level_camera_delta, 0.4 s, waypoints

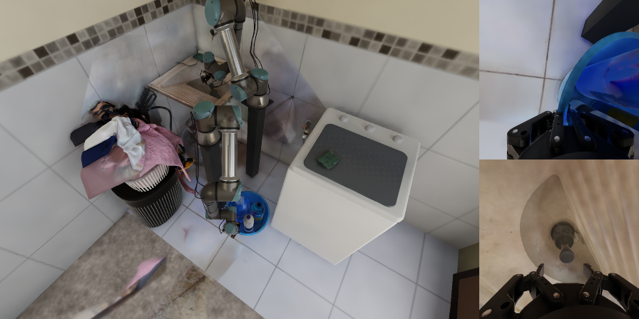R -224 1032 1573, -7 88 46, -89 16 -44, 87. L -20 1805 647, 16 94 30, 41 -34 85, 9. Camera 1001, 0 79 61, 100 0 0

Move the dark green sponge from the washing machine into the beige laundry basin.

R418441396502486506499 L500500500500500500492
